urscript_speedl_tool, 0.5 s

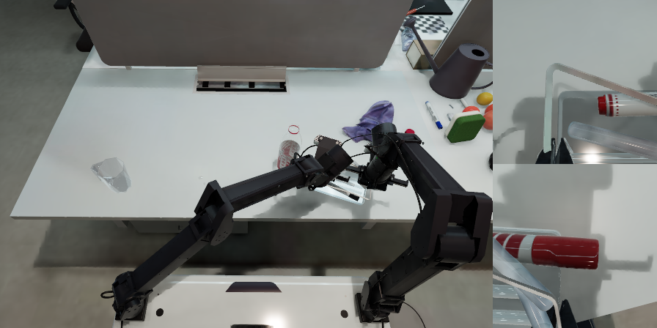R 363 766 440, 7 99 13, 94 -2 -35, 2. L 231 770 507, 24 73 63, 93 1 -37, 2. Camera 841, 0 83 56, 100 -1 0

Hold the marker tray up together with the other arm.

speedl(in_tool([-0.012, 0.000, 0.060, 0.00, 0.00, 0.00]), a=5) # right
rq_move(255) # right
speedl(in_tool([-0.045, -0.002, 0.043, 0.00, 0.00, 0.00]), a=5) # left
rq_move(255) # left
